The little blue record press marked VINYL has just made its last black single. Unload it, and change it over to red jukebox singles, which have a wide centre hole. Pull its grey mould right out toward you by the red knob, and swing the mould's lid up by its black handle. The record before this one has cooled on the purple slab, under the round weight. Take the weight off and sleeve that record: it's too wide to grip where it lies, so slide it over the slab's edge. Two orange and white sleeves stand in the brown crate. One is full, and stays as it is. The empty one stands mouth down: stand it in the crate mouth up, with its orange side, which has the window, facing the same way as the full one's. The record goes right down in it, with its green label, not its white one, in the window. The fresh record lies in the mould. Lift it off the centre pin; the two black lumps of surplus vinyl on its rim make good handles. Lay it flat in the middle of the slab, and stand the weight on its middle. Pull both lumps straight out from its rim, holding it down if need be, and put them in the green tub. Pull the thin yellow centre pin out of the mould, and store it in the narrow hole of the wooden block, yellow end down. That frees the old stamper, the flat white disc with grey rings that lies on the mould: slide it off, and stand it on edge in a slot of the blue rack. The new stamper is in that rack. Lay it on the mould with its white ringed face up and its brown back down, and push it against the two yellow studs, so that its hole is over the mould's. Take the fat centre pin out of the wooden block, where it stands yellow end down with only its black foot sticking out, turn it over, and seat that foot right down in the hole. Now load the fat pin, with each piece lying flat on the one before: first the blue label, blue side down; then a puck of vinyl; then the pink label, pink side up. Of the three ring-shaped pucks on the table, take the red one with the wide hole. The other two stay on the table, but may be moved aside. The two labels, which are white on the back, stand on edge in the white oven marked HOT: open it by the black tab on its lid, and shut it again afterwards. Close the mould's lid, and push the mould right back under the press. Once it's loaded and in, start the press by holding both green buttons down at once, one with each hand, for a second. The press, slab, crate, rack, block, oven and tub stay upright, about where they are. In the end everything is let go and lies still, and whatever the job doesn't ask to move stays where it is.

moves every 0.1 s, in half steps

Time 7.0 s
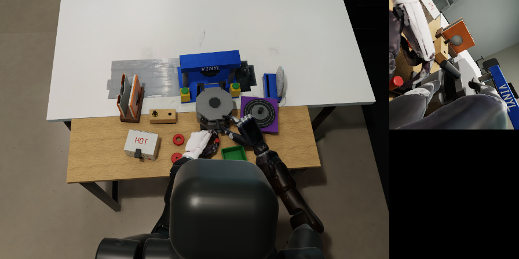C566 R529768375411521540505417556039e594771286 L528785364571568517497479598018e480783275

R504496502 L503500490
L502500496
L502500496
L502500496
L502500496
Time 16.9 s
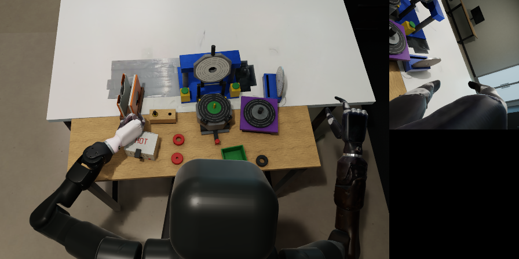C566 R612733376458528586534417543039e617763270 L449774383487524596599503512028e398750288

hold
hold
hold
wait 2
L499504514500500500496
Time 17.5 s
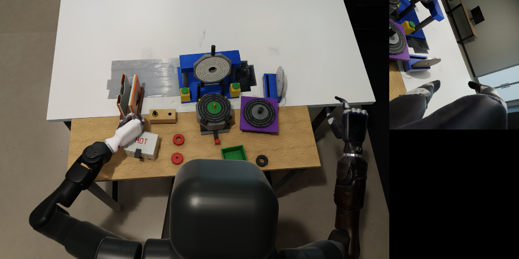C566 R612733376458528586534417543039e617763270 L449773383487524596599503513028e398750288

L496508530
L496510538
L502510538
L503506524
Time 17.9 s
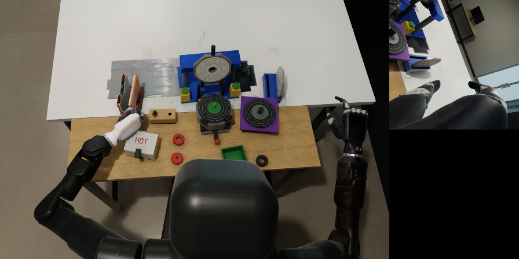C566 R612733376458528586534417543039e617763270 L447775390486525596599503513028e401750292

L505502510
L504500500
L504502500
L504502500
L506502498
L504502498
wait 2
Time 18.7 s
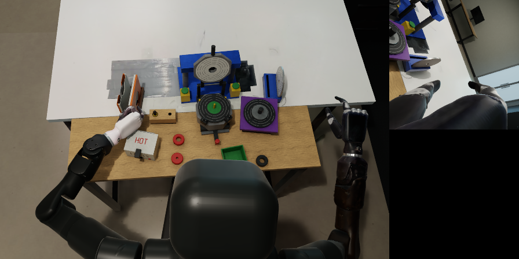C566 R612733376458528586534417543039e617763270 L448775390487524596599503513028e401750293

L502502500500502500473
L500502500500502500473
L498500500500500500492
L498500500500500500492
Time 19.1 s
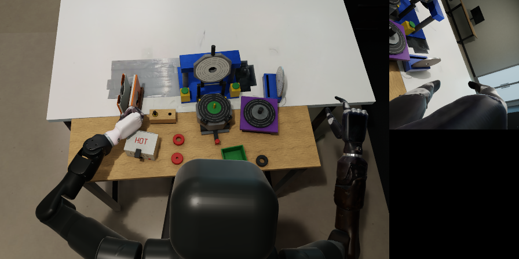C566 R612733376458528586534417543039e617763270 L448775390488524596599502512012e401750293

L500500500500500500492
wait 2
L500484500
L498466500
L498442502
L498424502
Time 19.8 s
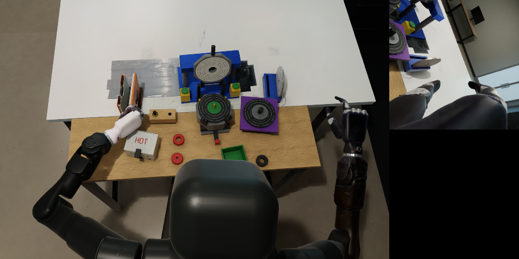C566 R612733376458528586534417543039e617763270 L448770390488526596599503512012e400748294

L496442504
L496470504
L498492502
L500494500
L500494502
L500494500
L500494500
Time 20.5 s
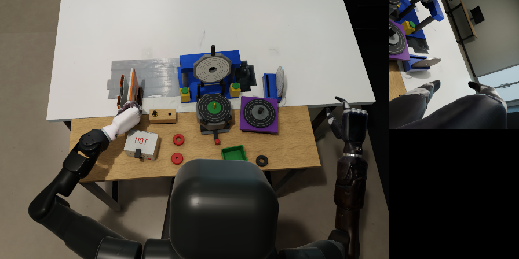C566 R612733376458528586534417543039e617763270 L448765390488524596599503512012e398745294

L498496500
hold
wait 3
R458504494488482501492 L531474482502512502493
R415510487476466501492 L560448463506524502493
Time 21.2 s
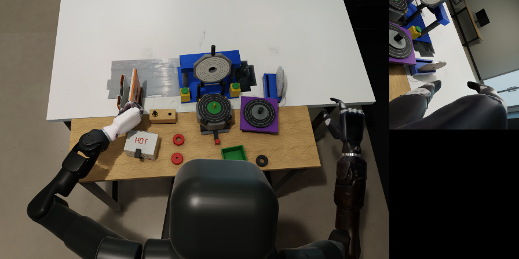C566 R607735375451533581532420551034e618762271 L451762388492523597600503508012e397744294

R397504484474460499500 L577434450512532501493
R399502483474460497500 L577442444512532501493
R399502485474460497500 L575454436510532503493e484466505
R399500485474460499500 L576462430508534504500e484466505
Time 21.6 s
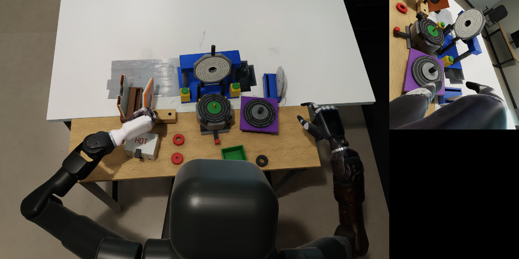C566 R585738371431547555514434574033e621757275 L466750377513516598599504486000e395739295

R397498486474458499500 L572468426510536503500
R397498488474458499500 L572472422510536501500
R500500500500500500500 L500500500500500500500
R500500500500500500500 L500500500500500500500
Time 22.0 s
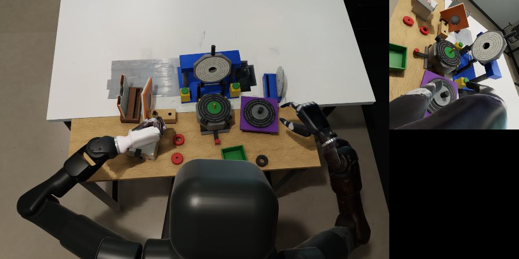C566 R574738369423551538501441581033e622754282 L474746369527513596596506472000e394737295

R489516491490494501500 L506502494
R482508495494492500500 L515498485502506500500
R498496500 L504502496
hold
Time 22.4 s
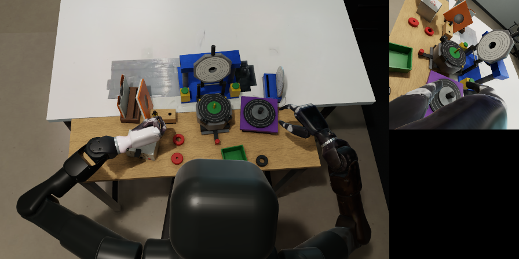C566 R572740368422553534499444583033e622754281 L475746368528512595596505471000e394737295

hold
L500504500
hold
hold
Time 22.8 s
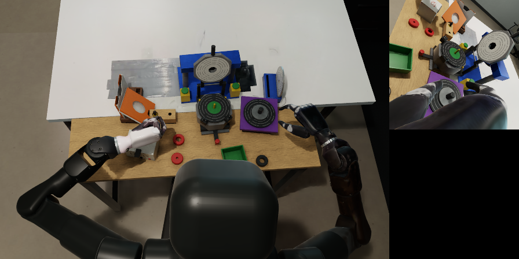C566 R572740367422553534499444583032e622754281 L475746368528512595596506471000e394737295

hold
hold
L481500473500502500530
L461500446500500500530
L448506431498500502518
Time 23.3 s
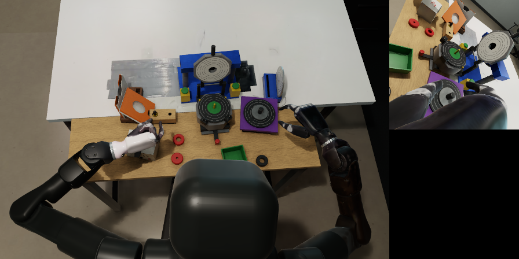C566 R572740367422552534499444583032e622754281 L471745362529510595595506470023e390734289

L446508429496500502505
L444508429
L444508429
L463512454
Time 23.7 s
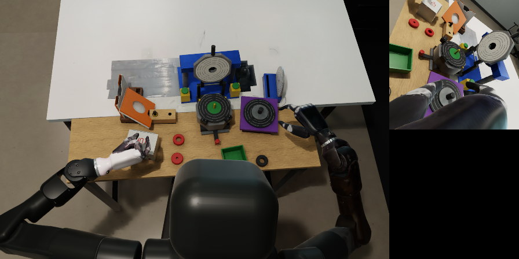C566 R572740367422552534499444583032e622754281 L462745350529510595595506470024e383726276

L485512481
L498504496
hold
hold
L491494517479494491500
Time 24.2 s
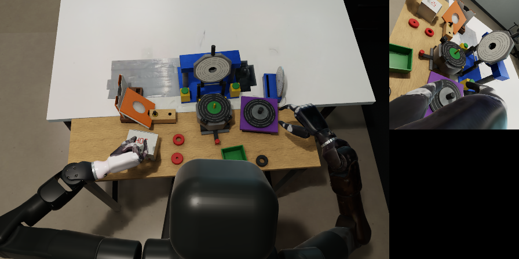C566 R572740367422552534498444583032e622754281 L460746348529512595595507470024e382725274

L482490531461488482500
L476490541459488480500
L474494545461488480500
L477502547461488476500
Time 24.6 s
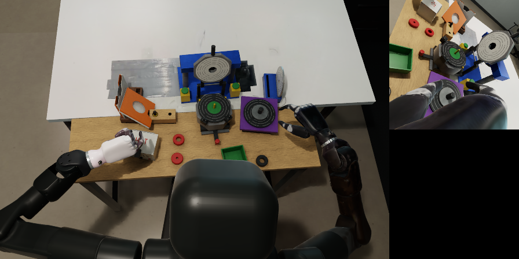C566 R572740367422552534498444583032e622754281 L456745354525539589596480482024e383723277

L479510547460490472500
L479520547462490470500
L479526547464488468500
L478538545466488466500
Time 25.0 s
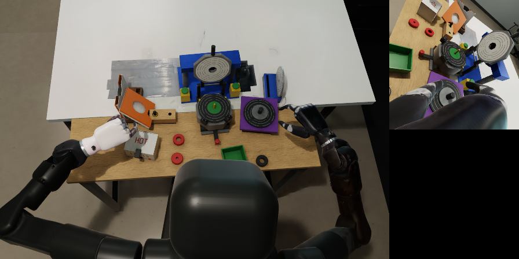C566 R572740367422552534498444583032e622754281 L452748363529556578590456499024e385726282

L478546545468488464500e518526531
L479558547470486460500e522532533
L479564551474486459500
L479576551478484457500
